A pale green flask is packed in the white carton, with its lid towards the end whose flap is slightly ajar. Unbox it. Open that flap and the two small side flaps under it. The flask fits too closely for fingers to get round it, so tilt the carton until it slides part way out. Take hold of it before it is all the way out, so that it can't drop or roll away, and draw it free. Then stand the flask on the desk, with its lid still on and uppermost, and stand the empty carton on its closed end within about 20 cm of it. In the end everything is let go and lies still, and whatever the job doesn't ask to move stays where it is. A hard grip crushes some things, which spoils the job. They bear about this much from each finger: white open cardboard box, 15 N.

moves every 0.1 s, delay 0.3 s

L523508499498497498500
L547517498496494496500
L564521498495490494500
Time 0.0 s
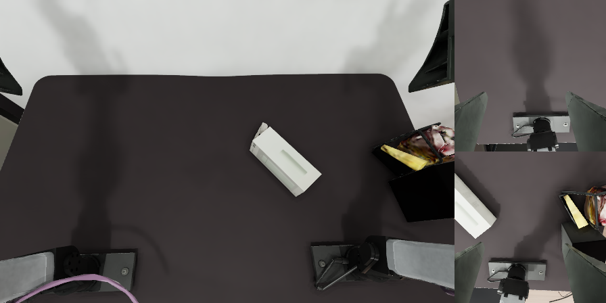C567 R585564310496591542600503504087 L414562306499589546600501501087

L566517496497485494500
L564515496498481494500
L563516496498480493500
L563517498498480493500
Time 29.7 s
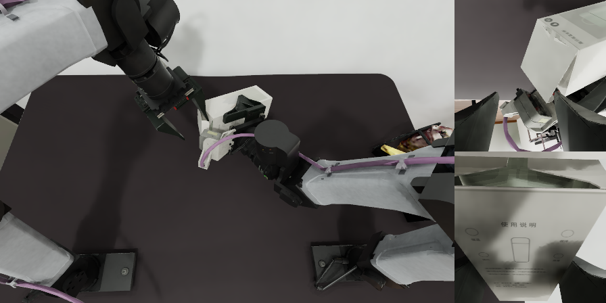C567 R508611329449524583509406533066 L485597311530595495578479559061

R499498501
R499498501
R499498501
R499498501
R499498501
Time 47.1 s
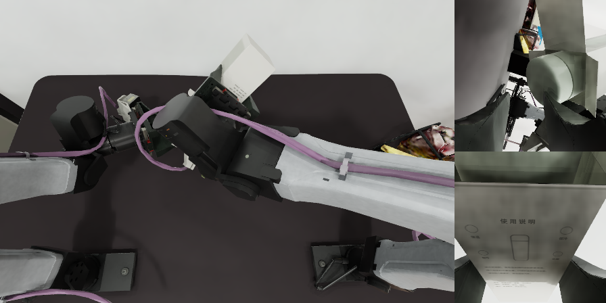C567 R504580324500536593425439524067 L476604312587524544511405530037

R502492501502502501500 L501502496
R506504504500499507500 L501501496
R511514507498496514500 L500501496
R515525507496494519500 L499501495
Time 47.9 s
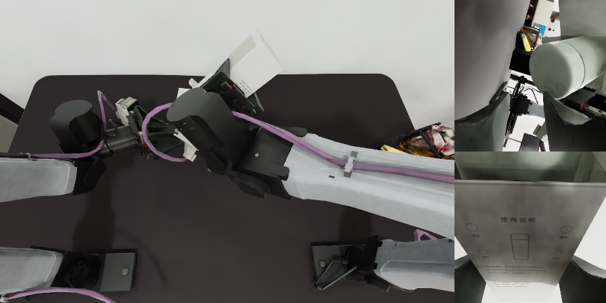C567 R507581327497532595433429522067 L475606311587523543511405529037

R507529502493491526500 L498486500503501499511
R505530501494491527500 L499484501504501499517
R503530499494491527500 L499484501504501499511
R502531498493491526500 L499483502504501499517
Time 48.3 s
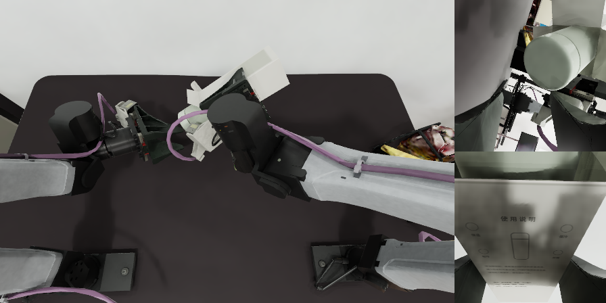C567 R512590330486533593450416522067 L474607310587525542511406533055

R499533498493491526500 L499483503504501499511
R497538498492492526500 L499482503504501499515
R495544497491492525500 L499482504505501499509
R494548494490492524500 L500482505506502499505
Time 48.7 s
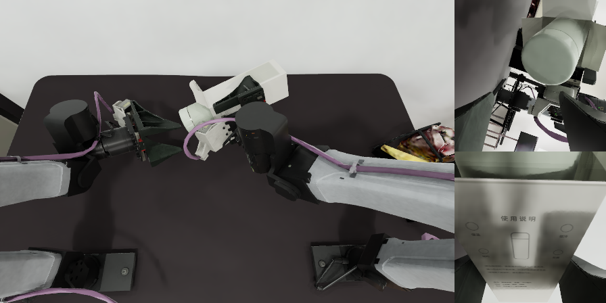C567 R514597332474528592472406521067 L473605309587525542511406533076

R493546493490493524500 L501484505505502499500
R495534493491493517500 L501485505505501500500
R497523493492494510500 L501485505505501500500
R498512494495495506500 L501485506506501499500
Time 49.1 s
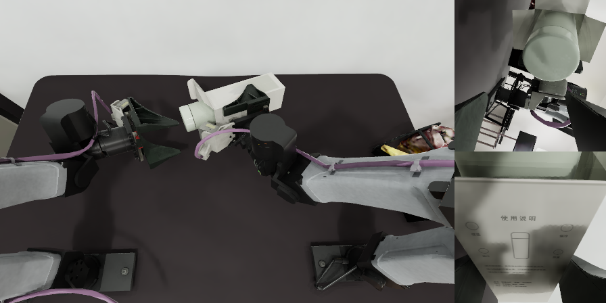C567 R514606333465522591497403522067 L473604309588525541511407534087

R498507494497496505500 L501488505505501499500
R499507494497496504500 L501494502
R499508494497496503500 L500497501
R499507495497496502500 L500497501
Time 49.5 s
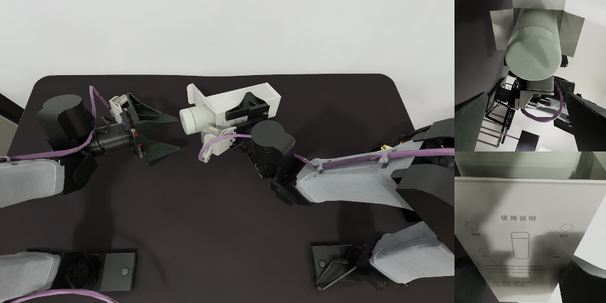C567 R513612333462523590505404526067 L473602310588524541511405531087

R499503497498497502500
hold
hold
R500497500
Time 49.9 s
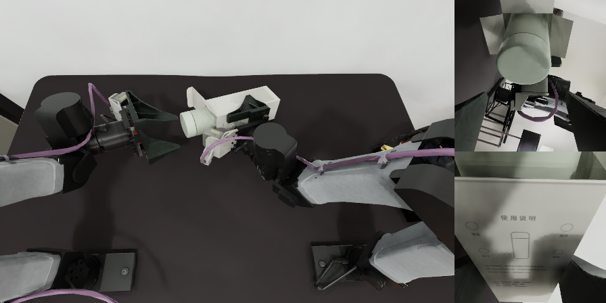C567 R513614331459524588506405529067 L473601310588523541511405529087

R501497501
R501497501
R501497501
R500497500
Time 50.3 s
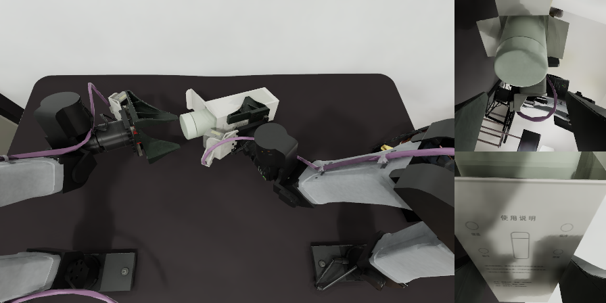C567 R513614331457525587507405530067 L473600310588523541511405529087

R500498500
R500497500
R500498500
R500498500 L510504506
R500498500 L520508513
R500498500 L518510513
R500498500 L520517512495498501500
L519516513496497501500
L520516515497498501500
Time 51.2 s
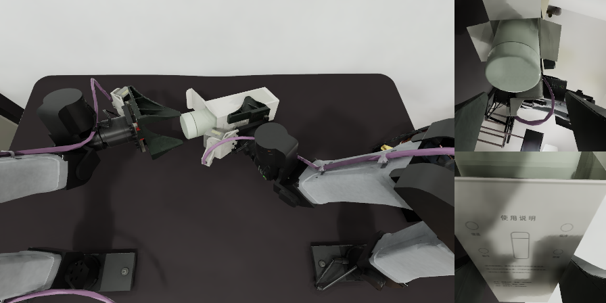C567 R513614331457525587507405530067 L475599312589521541510404526087

L515515512496497501500
L513514510497497502500
L512513508497498502500
L512513508498498501500
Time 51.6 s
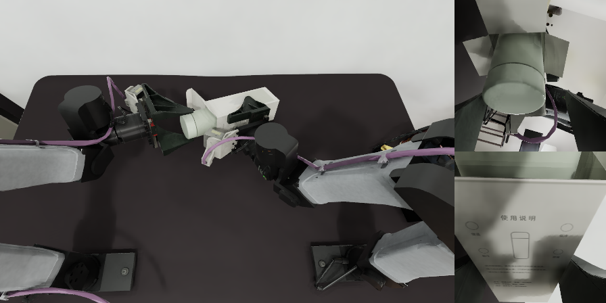C567 R513614331457525587507405530067 L481602316589521540510404527087

L511514507497498501500
L511515506497498501500
L511513506497498501500
L511513506497499501500
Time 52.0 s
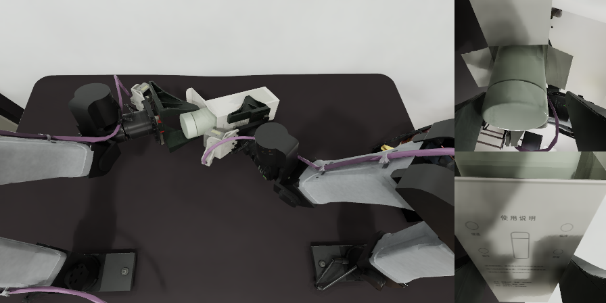C567 R513614331457524587507405530067 L484602318589521541510404527087

L509512504497499502500
L507512503498499502500
L505512501498498502500
L504512501498498502491
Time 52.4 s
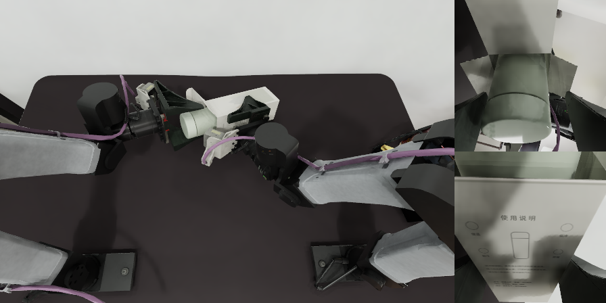C567 R513614331457524587507405530067 L486603320589521541510404527087

L504512500497499502491
L504512500497499501482
L503511500498499501482
L502507500499499501482
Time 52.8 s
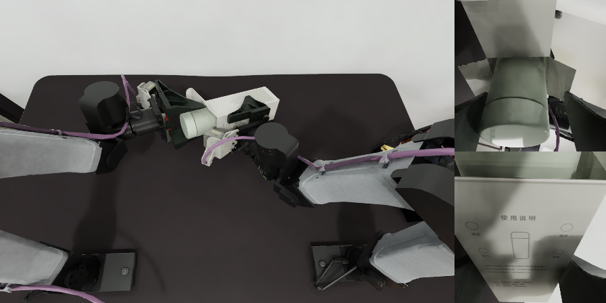C567 R513614331457524587507405530067 L486603320589521541510404527081

L501503499499499500482
L500502499499500500482
L500502498499500500491
L500502498499500500491
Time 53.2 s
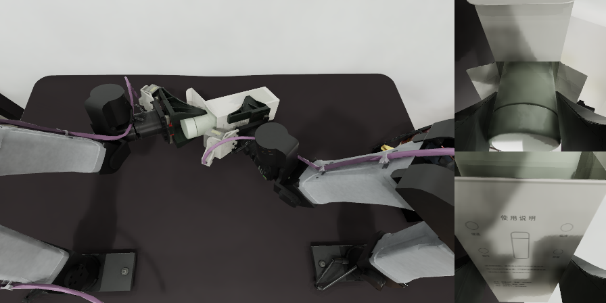C567 R513614331457524587507405530067 L487606321588523541511405529061

L500502499499500500491
L500502498
L500502498
L500502499
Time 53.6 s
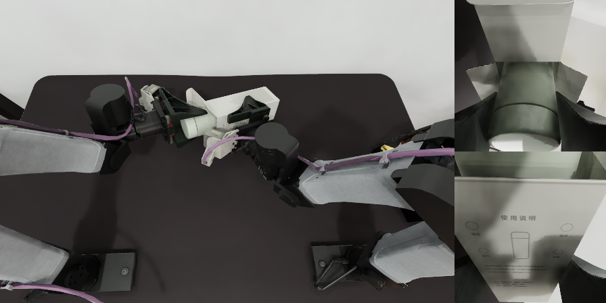C567 R513614331457524587507405530066 L487606321588523542511405529061

L500502499
L500502499
L499502499
L499502499
L499502499
L499502499
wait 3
R504496503 L489494494
R509492506 L478486488
R513487509 L470477483
R521482514503504499500 L465471481503502500490
R526483516503505498500 L464471480504503500490
R527485516502506498500 L465471479505504499490
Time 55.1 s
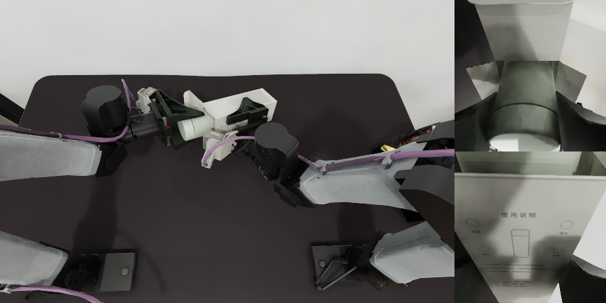C567 R511614331453526585507406532067 L484605319587525542511406533061

R526485516502505498500 L466471478506504499490
R524485515502505498500 L467471477506505499490
R516489512501504501500 L477478481503506509490
R507495508499503503500 L487483487501509517490
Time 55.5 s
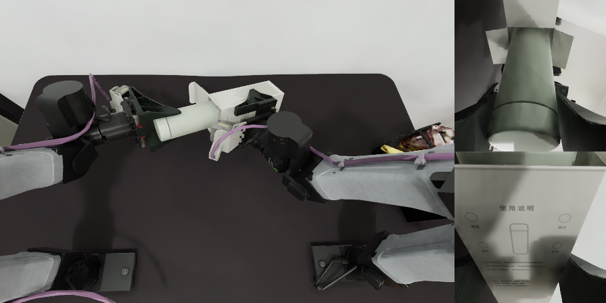C567 R516610334453525585508406532067 L473597315586526543510407535061

R495506504494500506500 L494473500509512523490
R490507505491500510500 L492466513517512527490
R484507505487500518500 L492472515515511529490
R479508506484499524500 L493482513510511529490
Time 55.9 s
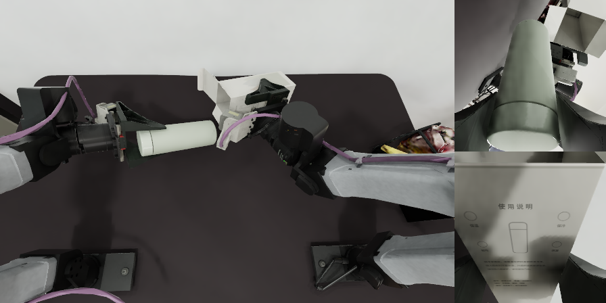C567 R521604337456521587513405529067 L466600306584544532521420556061

R475510505482498527500 L494488515506509529490
R473515504480498529500 L494489516504508529490
R473520504478498529500 L496488519503507529490
R473522504478497529500 L497487521501506529490
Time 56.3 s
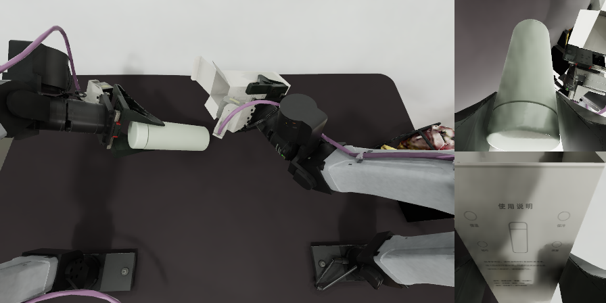C567 R516601338452519586531412536067 L464597306570568521550432553061

R472519505478497530500 L498488523500506529490
R472518505479497530500 L499489525499505529490
R473518505478498530500 L500490526499504529490
R474519505478498530500 L500490526499503529490
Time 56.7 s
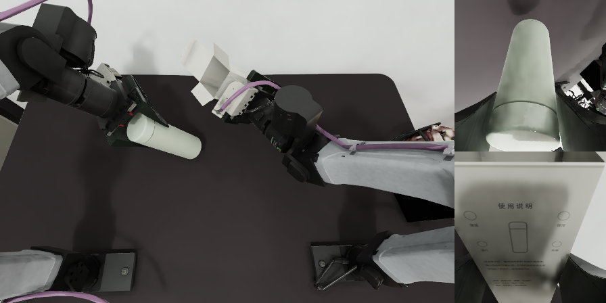C567 R509601339446516583556433549067 L465598308545589508574458553061

R474519505478497529500 L499493524501502524490
R474520505478497529500 L499495522503501520490
R477524504480497524500 L497498517504499514490
R481528504482498520500 L498501514505499508490
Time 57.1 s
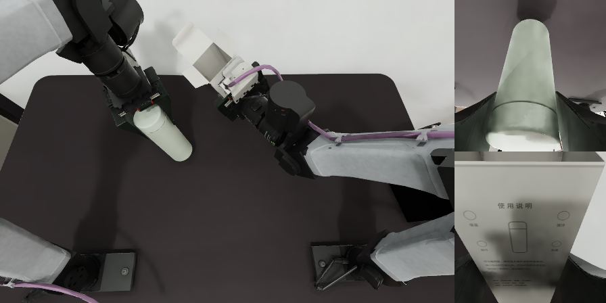C567 R501601340440509580573464559067 L466599312515599494587489548061

R487535503486498511500 L499503510505498504490
R492540502490499505500 L500504507504499501490
R495542501493499500500 L501503505503499500490
R497544501494499498500
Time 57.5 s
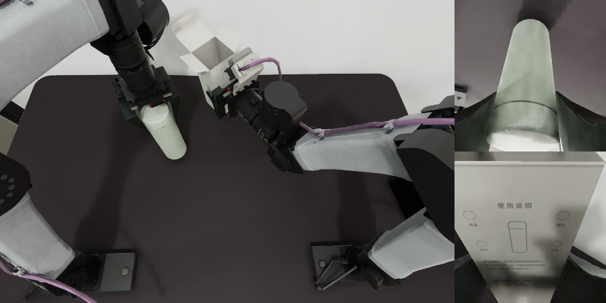C567 R495602341437503578577493563067 L466603315500600492589504546061

R498540500494499496500 L500495502
R499535499494499495500 L501495503
R499528499495499496500 L501495503
R500526499496499496500 L501495502
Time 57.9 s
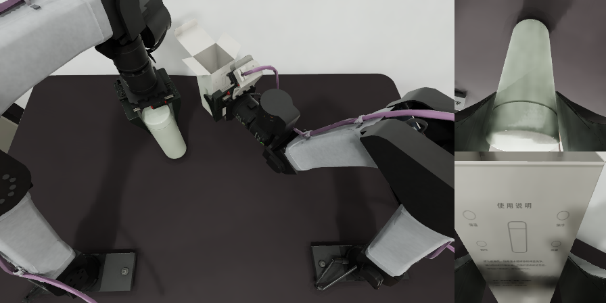C567 R493607342437502577578500563067 L466605316499600493588504546061

R500527499496499496500 L501495502
R500528499495499495500 L501495502
R500524499496499495500 L501495502
R500512499498499497500 L501495502
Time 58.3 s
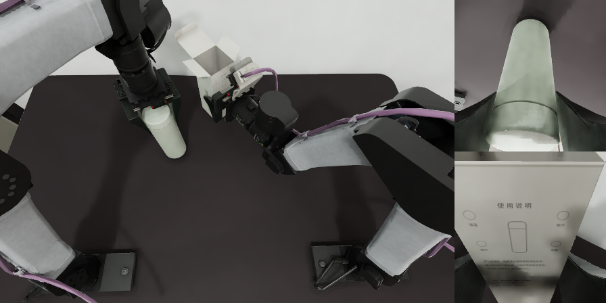C567 R493608342437502577577501563067 L466605316499600494588504547061

R500507500 L501495502
R501504500 L501495502
R501503500 L501495502
L501495502
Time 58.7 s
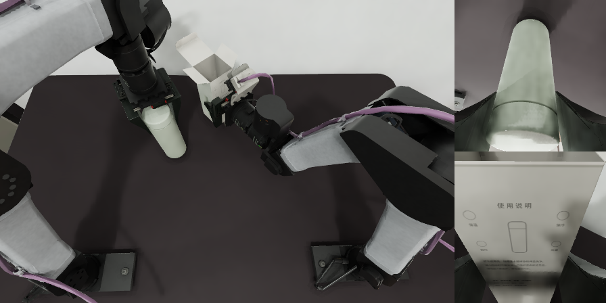C567 R493613341436506577577501564067 L466605316499600494588504547061

L500496501
L500497500
L500498500
L500498500
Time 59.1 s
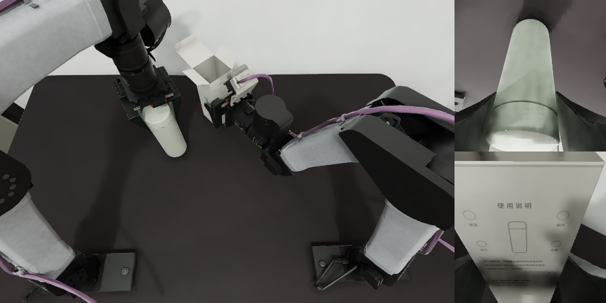C567 R493614341436507576577501564067 L466604317499600495588503547061

L500498500
L500498500
L500498500
L500498500
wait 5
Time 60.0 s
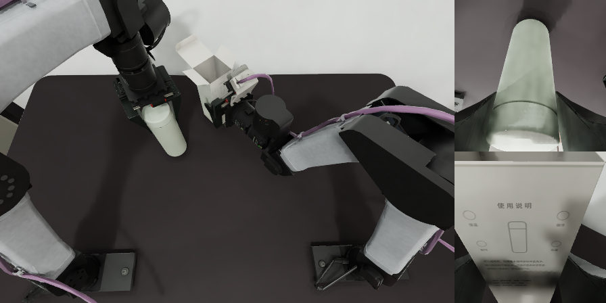C567 R493614341436507576577500564067 L466604317500600495588503547061

R500501500503500503500 L500503500501500501490
R500502500506500505500 L500507500
R501510500504500504500 L499509499502500501490
R502519498 L497511495
R502513498 L496511493498499503490
R501505499 L497510493497499503490
R500501499500500501521 L497510494497500502528
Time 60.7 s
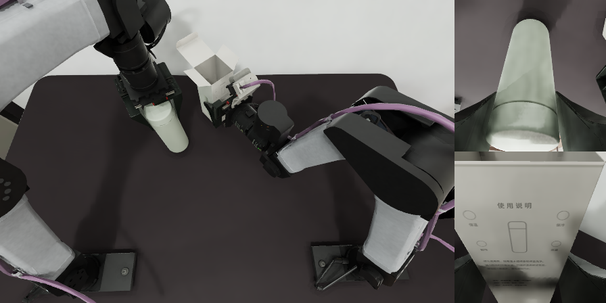C567 R493615342436500577577500564067 L467604318500600500588500547061

R500501499500500501521 L497509494497500502528
R500501499500500501514 L497510494497500502519
L497510495497500502500
R500502499 L498508497
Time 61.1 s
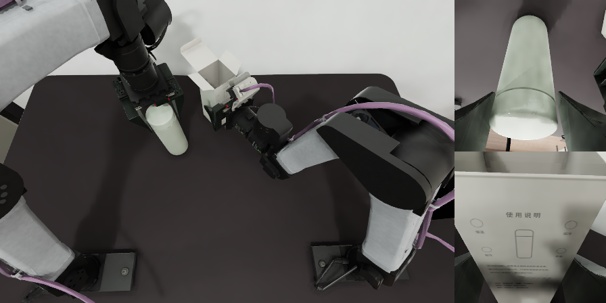C567 R493617341436501577577500564079 L467604318499600501588500547077

R500503499 L499505499
R508497489497500497500 L499491500
R516491479494500495500 L500479500
R521475474492500493500 L504465498502500499500
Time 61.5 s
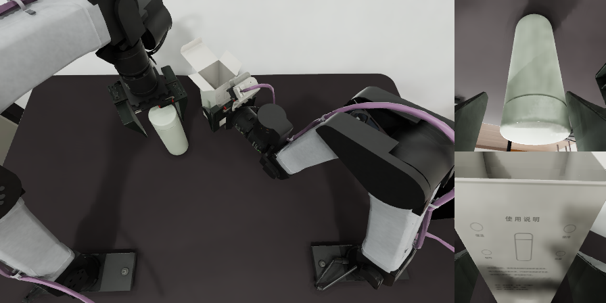C567 R493617341436500577577500564087 L466605317498600499588502547087

R520451475495500495500 L509459498506500497500
R519439476494500495500 L512456490508499495500
R520439475492500493500 L514449485511499493500
R512451485497500497500 L511459490510499494500
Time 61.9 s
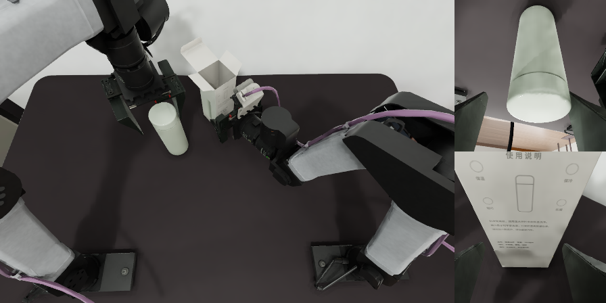C567 R499620334437518576577500564087 L466599315498600498588503547087

R501458498504500503500 L507474497507499495500
R496472505505500504500 L503490501502499498500
R497482503503500502500 L502497502
R497481503503500503500 L502497502
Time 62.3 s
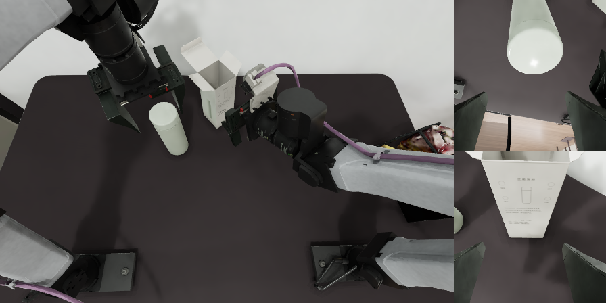C567 R506608326440533573577500564087 L469586310502600506589495546087

R497481503504500503500 L502497502
R497481503504500503500 L502498502
R498484502503500502500 L502500502
R498490502 L502501501
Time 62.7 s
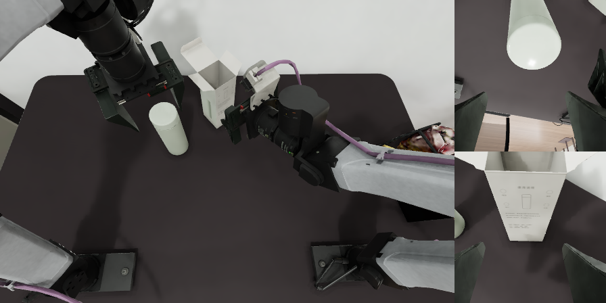C567 R506607326439532573577500564087 L469585310502600507588494547087

R499497500 L501503500
R500501500 L501503500
R501502500 L501503500
L501502500
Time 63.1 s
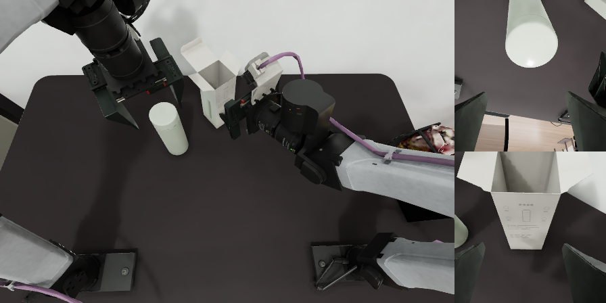C567 R505602327439528574577500564087 L470584310503600508588493547087

hold
hold
hold
hold
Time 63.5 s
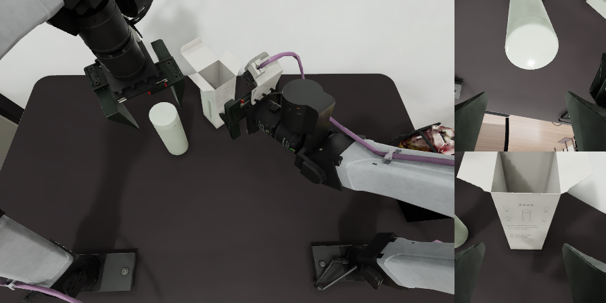C567 R505603327439528574577500564087 L470585310503600507588494547087

hold
hold
hold
hold
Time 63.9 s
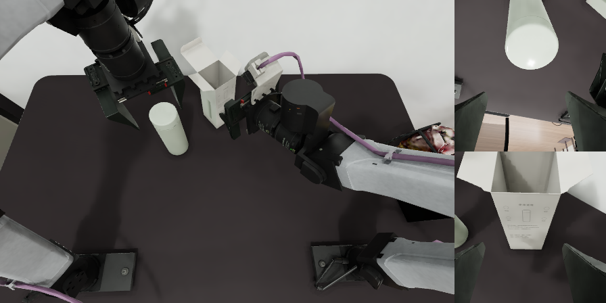C567 R505603327439529574577500564087 L470585310503600507588494547087

hold
hold
hold
hold
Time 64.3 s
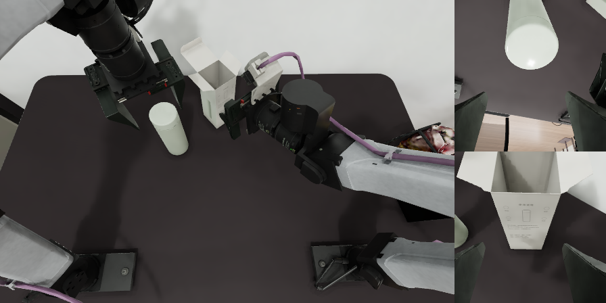C567 R505603327439529574577500564087 L470585310503600507588494547087

hold
hold
hold
hold
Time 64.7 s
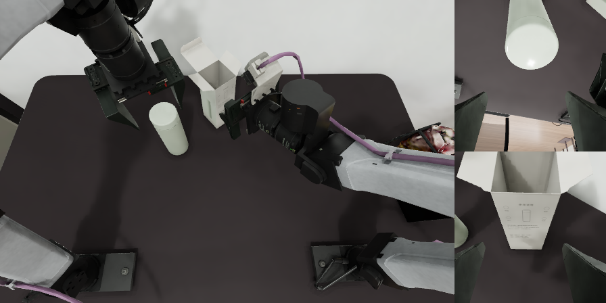C567 R505603327439529574577500564087 L470585310503600507588494547087

done
